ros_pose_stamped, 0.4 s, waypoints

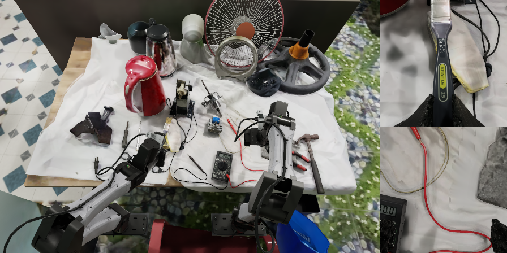R 297 -306 131, 22 4 -97, -6 -100 -6, 84. L 282 90 99, 71 -22 -67, -28 -96 2, 17. Camera -101 -21 968, 49 -2 -87, 0 -100 2
right_pose: {position: {x: 0.2970, y: -0.3064, z: 0.1308}, orientation: {x: -0.993, y: 0.033, z: -0.112, w: 0.025}}
right_gripper: {position: 0.0842}
left_pose: {position: {x: 0.2820, y: 0.0896, z: 0.0987}, orientation: {x: 0.906, y: -0.125, z: 0.400, w: 0.064}}
left_gripper: {position: 0.0173}

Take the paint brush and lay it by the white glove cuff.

right_pose: {position: {x: 0.2821, y: -0.4129, z: 0.1230}, orientation: {x: -0.962, y: -0.176, z: -0.201, w: 0.055}}
left_pose: {position: {x: 0.3054, y: 0.1401, z: 0.0679}, orientation: {x: 0.927, y: -0.007, z: 0.376, w: -0.001}}
left_gripper: {position: 0.0000}
